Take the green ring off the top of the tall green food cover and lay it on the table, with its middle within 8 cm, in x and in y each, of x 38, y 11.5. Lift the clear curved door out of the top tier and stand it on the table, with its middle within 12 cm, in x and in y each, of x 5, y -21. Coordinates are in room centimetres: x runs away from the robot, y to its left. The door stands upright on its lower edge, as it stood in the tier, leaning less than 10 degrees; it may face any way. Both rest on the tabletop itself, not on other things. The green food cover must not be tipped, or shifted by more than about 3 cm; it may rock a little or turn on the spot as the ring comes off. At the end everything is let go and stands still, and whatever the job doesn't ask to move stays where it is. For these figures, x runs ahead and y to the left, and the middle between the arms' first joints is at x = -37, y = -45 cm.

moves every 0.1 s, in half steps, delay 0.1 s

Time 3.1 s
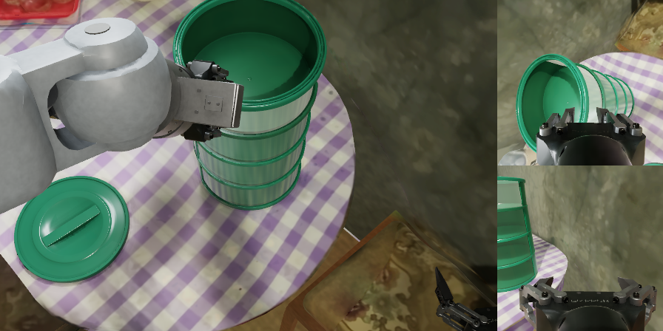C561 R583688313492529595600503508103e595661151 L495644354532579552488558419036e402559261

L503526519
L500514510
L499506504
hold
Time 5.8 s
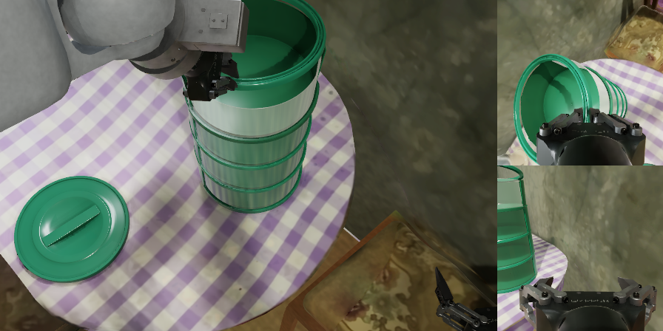C561 R583688313492529595600503508103e595661151 L496634358531584544489549414011e411547263

L501492492516502501490
L504502490
hold
hold
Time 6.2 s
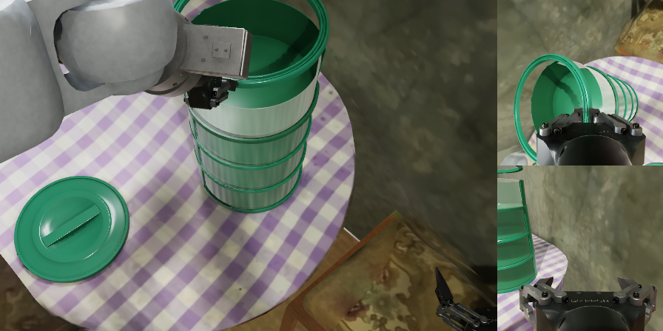C561 R583688313492529595600503508103e595661151 L496634357531581549488555417011e409547260

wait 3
L476496512500496500490
L454496523500494498490
L423496538500490498490
L401496547502486498490
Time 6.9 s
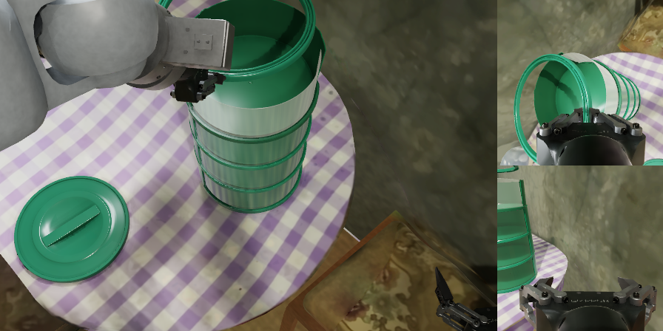C561 R583688313492529595600503508103e595661151 L488633361530581550491555417011e406549258

L386494557502482498490
L381496558502482498490e478514482
L379504560502482498490
L377514558502484498490
